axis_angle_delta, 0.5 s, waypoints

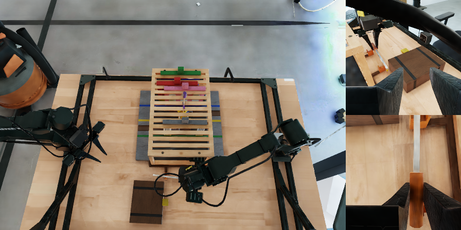R -137 -48 53, 4 39 -92, 100 -9 1, 14. L -91 270 218, -52 -77 -36, -83 56 0, 28. Camera -297 12 1047, 41 1 -91, 2 -100 0

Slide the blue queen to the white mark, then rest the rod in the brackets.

right position: 1.3 -0.4 -0.3; rotation: -0.68 0.09 0.73 5.2; gripper: 0.0
left position: 0.0 0.0 0.0; gripper: 2.8
